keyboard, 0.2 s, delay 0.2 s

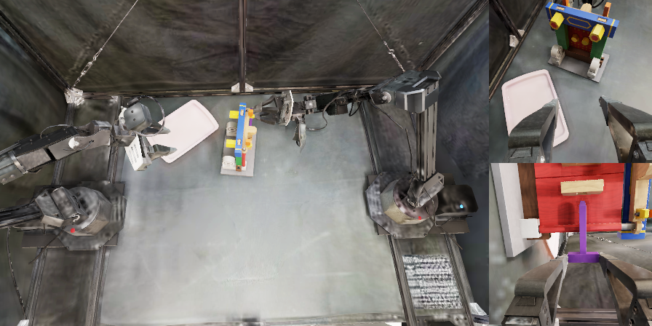R 44 779 464, -98 1 -18, -2 -100 2, 36. L -188 667 313, 71 64 28, 36 0 -93, 50. Camera 869, 1 94 35, 100 -1 0

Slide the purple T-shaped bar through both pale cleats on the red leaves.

R> f1 s5 x36
